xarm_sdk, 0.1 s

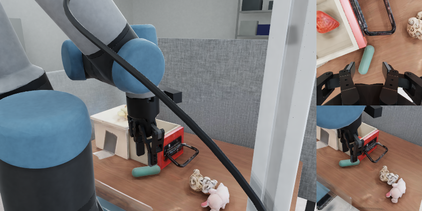R 271 37 63, 4 -2 -100, -41 -91 0, 51. Camera -158 -280 354, 80 52 -30, 55 -84 0
arm.set_servo_cartesian([270.7, 36.8, 62.5, 180.0, -2.5, -23.9])
arm.set_gripper_position(514)

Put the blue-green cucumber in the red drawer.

arm.set_servo_cartesian([271.0, 36.7, 50.4, 180.0, -2.5, -23.9])
